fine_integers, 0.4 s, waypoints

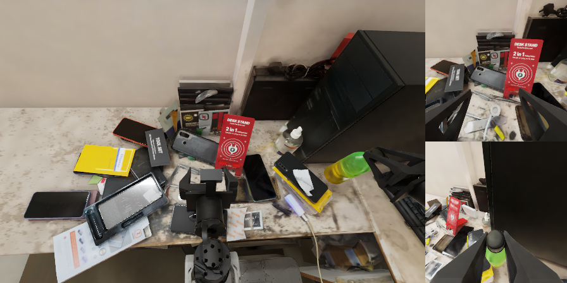R 437 -135 238, 89 28 -35, 30 -95 -1, 30. L 447 239 130, 93 -2 -36, -2 -100 -1, 89. Camera 289 261 586, 48 -8 -88, -5 -100 6
43745,-13511,23772,-24159,-3613,-16740,3014,44700,23917,13038,25812,-356,17783,8911

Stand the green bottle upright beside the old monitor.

43578,-25573,20277,-24851,-2165,-17178,1834,44700,23917,13038,25812,-356,17783,8911
